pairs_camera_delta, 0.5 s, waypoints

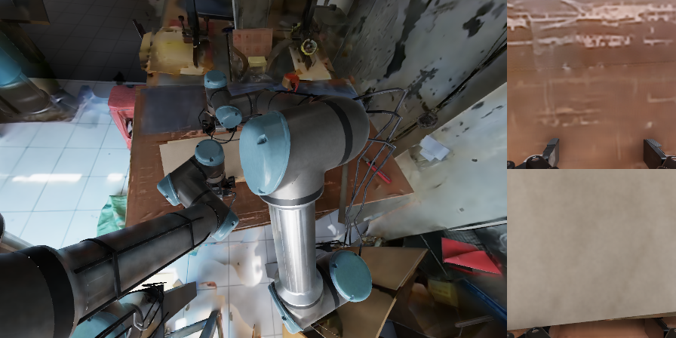R -157 -154 910, -10 47 88, -98 11 -17, 87. L -150 90 787, -11 44 89, -98 10 -17, 88. Camera 757, 10 -45 -89

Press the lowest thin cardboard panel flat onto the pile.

R: position x=+36 y=-3 z=+6 rotation rx=-1.0 ry=+2.4 rz=+4.7 grip=+1 | L: position x=-38 y=+3 z=-7 rotation rx=-0.3 ry=+2.3 rz=+4.4 grip=+1
